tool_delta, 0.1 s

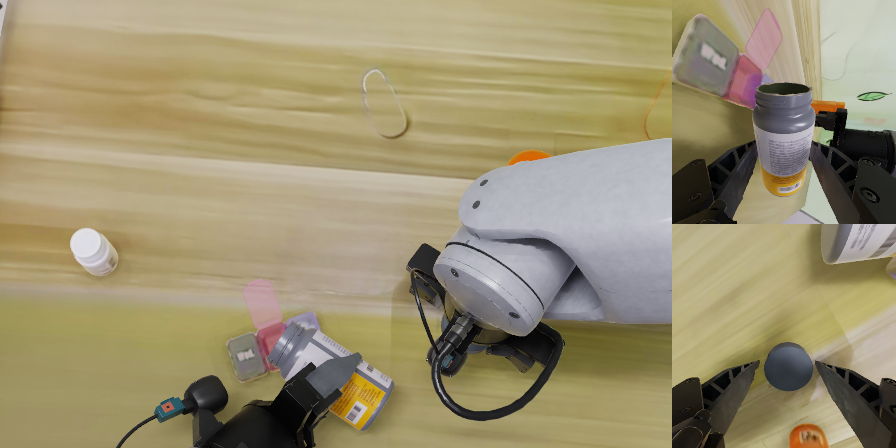R 123 837 167, 0 100 0, -80 0 60, 66. L 10 808 112, 63 49 60, 34 -87 36, 51. Camera 850, 0 95 30, 100 0 0

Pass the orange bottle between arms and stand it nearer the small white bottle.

R500501476498502504499 L500503499497494489459
